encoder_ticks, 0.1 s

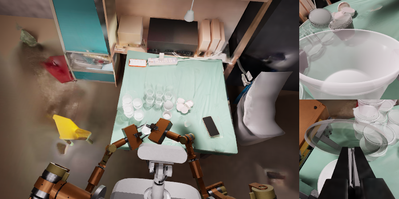R joints 156 -98 -93 -86 33 60 -49, 434 68 173, 39 76 -52, 90 -44 3, 0. L joints 43 106 -90 -89 -48 37 96, 429 86 93, 60 -75 -27, -78 -47 -42, 63. Camera 26 39 1441, 43 3 -90, 10 -100 2
3820,935,986,1074,2427,2733,1488,0,2533,3249,1020,1034,1497,2464,3136,63

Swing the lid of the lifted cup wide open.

3835,926,984,1090,2421,2729,1489,0,2534,3251,1022,1036,1495,2465,3137,56
